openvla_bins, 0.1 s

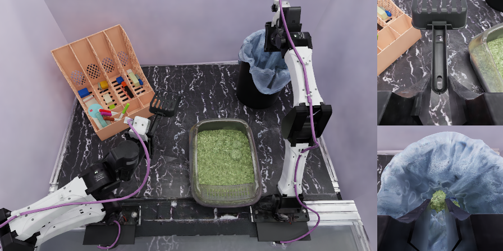R 313 -315 950, -1 -42 91, 100 -4 -1, 22. L -132 37 835, 29 -65 70, 95 26 -16, 21. Camera 952, -2 -51 -86

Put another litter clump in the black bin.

129 132 139 121 128 128 0 128 128 128 128 128 128 0
